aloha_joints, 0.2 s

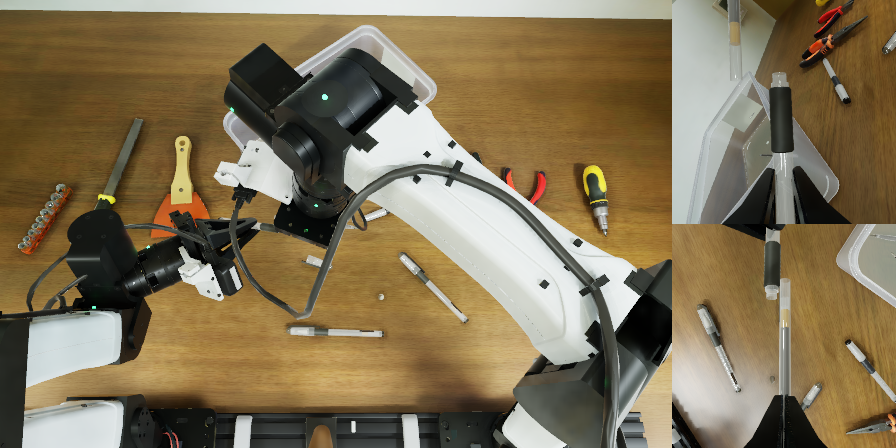R joints 46 106 106 -84 -1 -24, 247 17 219, 5 9 -99, 95 -32 2, 3. L joints 0 85 9 55 59 67, 267 110 132, 50 -85 -17, -64 -22 -74, 9. Camera 39 -1 747, 36 -1 -93, 1 -100 1
[0.005, 1.485, 0.149, 0.964, 1.033, 1.171, 0.10, 0.806, 1.847, 1.853, -1.470, -0.016, -0.427, 0.03]

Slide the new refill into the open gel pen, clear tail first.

[0.012, 1.469, 0.160, 0.961, 1.014, 1.173, 0.00, 0.806, 1.865, 1.845, -1.473, -0.018, -0.427, 0.00]
